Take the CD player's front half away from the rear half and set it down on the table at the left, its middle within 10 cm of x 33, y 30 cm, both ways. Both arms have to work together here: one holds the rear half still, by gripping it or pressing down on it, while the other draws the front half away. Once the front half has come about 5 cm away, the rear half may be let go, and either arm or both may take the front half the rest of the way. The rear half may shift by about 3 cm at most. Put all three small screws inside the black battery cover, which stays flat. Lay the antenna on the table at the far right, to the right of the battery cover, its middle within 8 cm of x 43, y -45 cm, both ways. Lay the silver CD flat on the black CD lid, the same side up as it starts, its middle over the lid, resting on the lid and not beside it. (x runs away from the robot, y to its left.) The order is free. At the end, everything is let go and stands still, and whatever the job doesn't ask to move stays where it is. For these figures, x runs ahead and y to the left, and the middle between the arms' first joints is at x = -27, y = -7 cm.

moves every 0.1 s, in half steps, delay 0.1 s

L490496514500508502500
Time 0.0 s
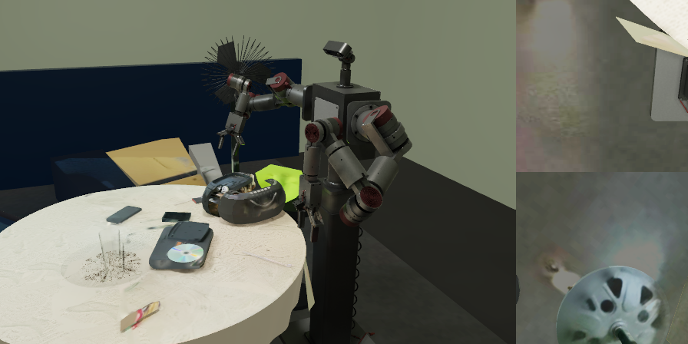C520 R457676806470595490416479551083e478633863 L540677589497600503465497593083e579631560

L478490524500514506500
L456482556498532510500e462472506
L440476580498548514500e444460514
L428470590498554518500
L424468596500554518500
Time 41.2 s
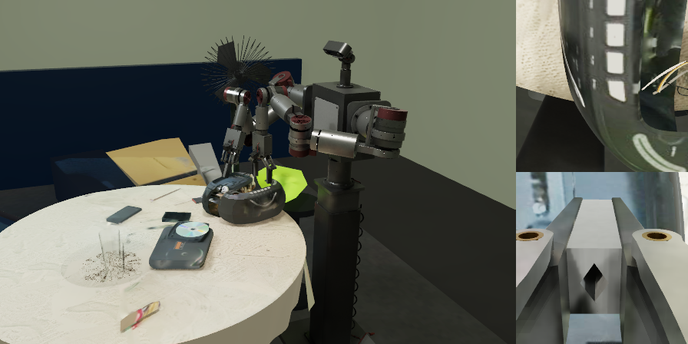C520 R462677730476592471422500563000e485649790 L503671696500600500442500581082e537597645

hold
R500504500
R500504500
R500504500
R500504500
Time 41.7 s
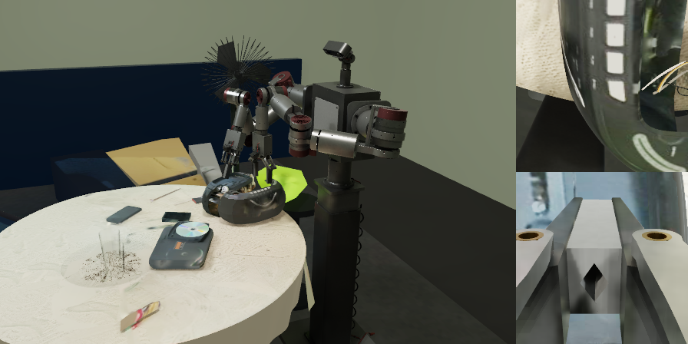C520 R462678730476592470422500563000e485650790 L503671696500600500442500581082e537597645

R500504500
R500504500
hold
hold
hold
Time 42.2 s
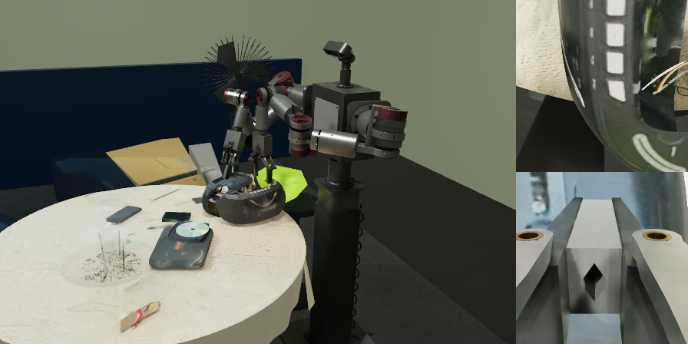C520 R462678730476592470422500563000e486650790 L503671696500600500442500581082e537597645

hold
hold
R500502500
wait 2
L498510500
L498520498
L498536498500498500500
L496550498500496500500e500514496
L498554498e500512496
L498550496
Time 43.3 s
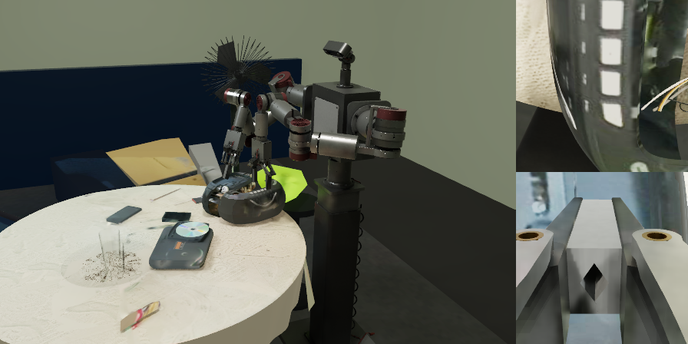C520 R462678730476592470422500563000e486650790 L502677696499600501441499581082e536600644

L500548498
L502548500
R500500502 L502536500
L502524500e500496502
L500512500500500498460e500488502
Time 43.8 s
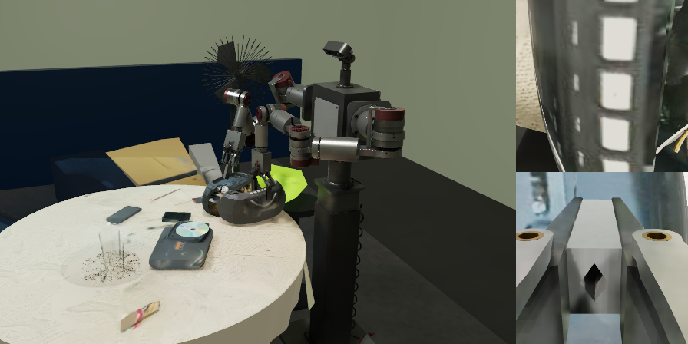C520 R462678730476592470422500563000e486650790 L502689696500600501440499580082e536605643

L498500498498500500460
L500498500500500500460
L500500500500500500460
R500502500 L500500500500498500460
L500500500500500500460
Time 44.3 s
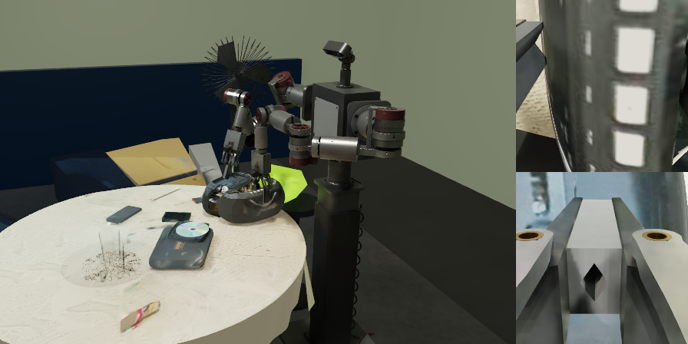C520 R462678730476592470422500563000e486650790 L502690696500600500440500580051e536604643

L500500500500500500460
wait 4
R500500500 L506500492
L514498482
L520498470500500500482
L524498462500500500484
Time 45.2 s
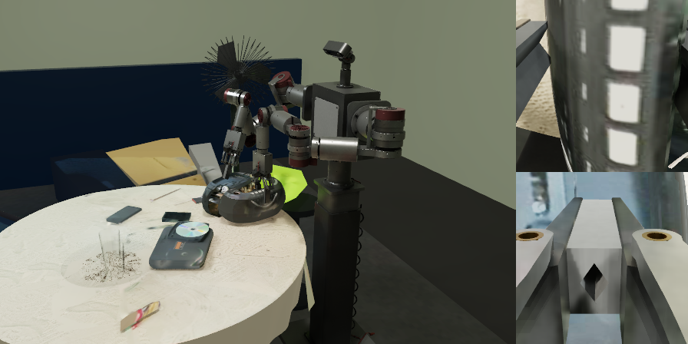C520 R462678730476592470422500563000e486650790 L504690693500600500440500580045e535604639

L526498460500500500480
L526498460500500500486e492492444
L526494458500500500469e494488448
L522490456498502500473
L516468446492506498474
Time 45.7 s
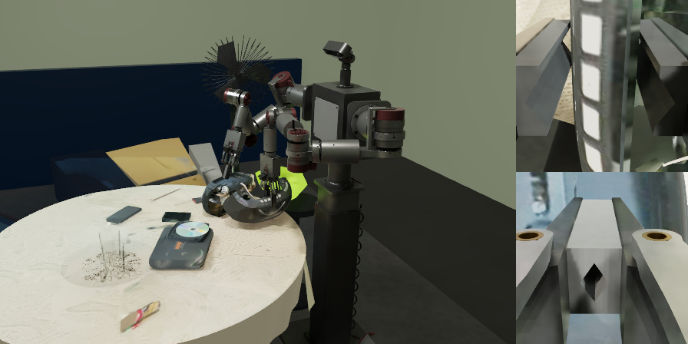C520 R462678730476592470422500563000e486650790 L511690685501600500440501580027e534604626

L512446436488510496474
L508434434488512496490
L510434434486514496490
L508438430486514496490
L504442426486512496490
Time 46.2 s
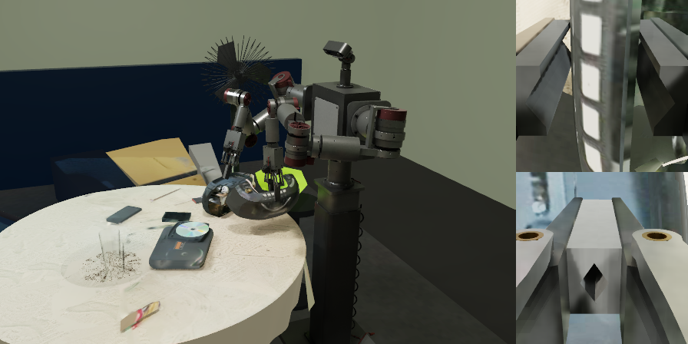C520 R462678730476592470422500563000e486650790 L515676667504599488450512586027e533596619

L496456414486512496490
L490468404486512496490
R500500500 L484480394486510496490
L480488386486510496490
L480494384486512496490
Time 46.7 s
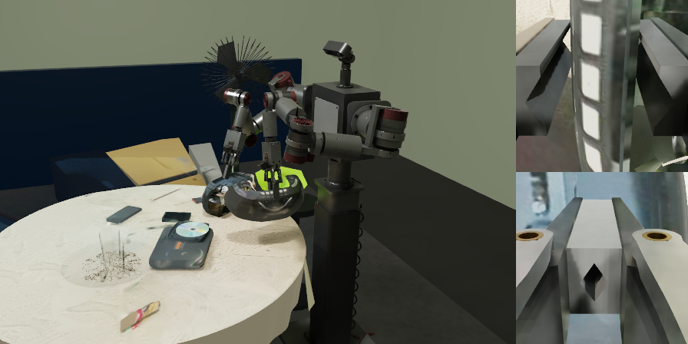C520 R462678730476592470422500563000e486650790 L514667646506597477461524589027e534591611

L480494384486512494490
L474498384486510494490
L470500386486510496490e512516458
L466504390484510496490e512518464
L464510390484510496490
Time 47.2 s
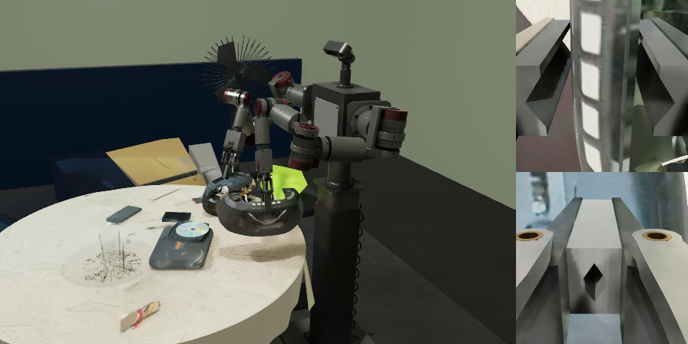C520 R462678730476592470422500563000e486650790 L506666614506592462476538589027e538593598

L458514394486510496490
L454514394486510496490
L450518396486510496490
L448520398486510496490
L448522402484510496490
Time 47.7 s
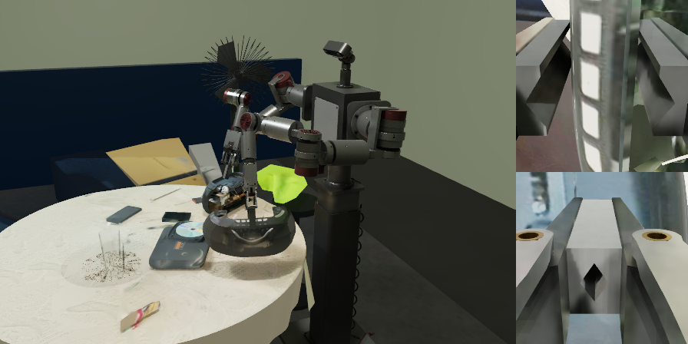C520 R462678730476592470422500563000e486650790 L493670587504587451489549586027e539596593

L446522402484512496490
L458528424490508498490
L470532444492504498490
L482540468
L492544484
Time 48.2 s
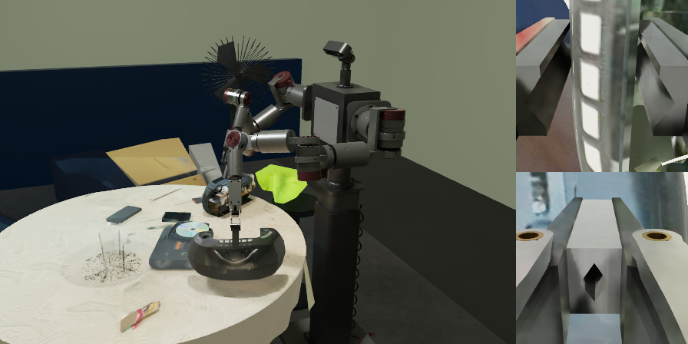C520 R462678730476592470422500563000e486650790 L482677567503582442497558582027e539600595

L496536492
L498526494
L500514496
L500504498
hold
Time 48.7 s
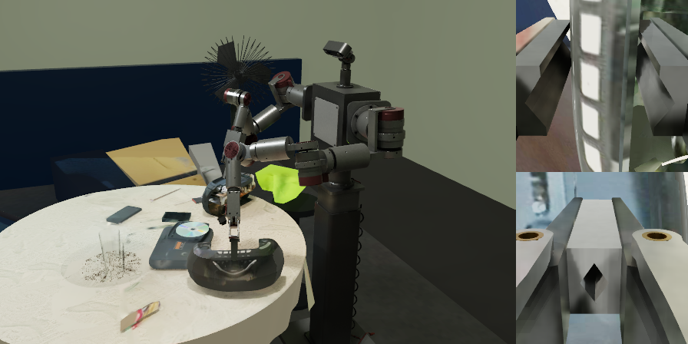C520 R462678730476592470422500563000e486650790 L482685566503581442497558581027e538604596

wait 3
L500502500
L500504500
L500504500
L500504500
L500506500
L500506500
hold
